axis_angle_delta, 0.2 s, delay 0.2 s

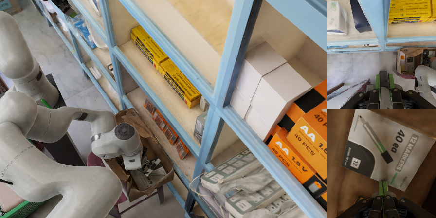R 247 -60 -350, 8 -4 -100, -91 -41 -5, 0. L 225 302 262, 37 4 -93, 11 -99 0, 17. Camera 98 -555 1050, 24 43 -87, 87 -49 0

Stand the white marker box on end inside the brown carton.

right position: 0.3 0.0 -1.2; rotation: -0.17 -0.94 0.30 0.3; gripper: 0.0
left position: 0.0 0.0 0.0; rotation: -0.10 -0.99 -0.10 0.1; gripper: 1.7
